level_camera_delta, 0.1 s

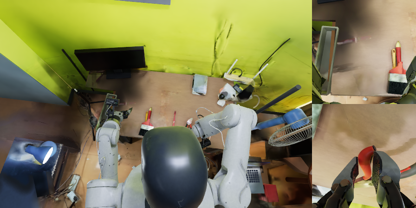R 244 1307 271, -1 99 15, -91 5 -40, 19. L -223 1075 369, 11 57 81, 99 -2 -12, 121. Camera 1359, -1 94 34, 100 1 0

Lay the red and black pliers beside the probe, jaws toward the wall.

R513505497500498499481 L500500500
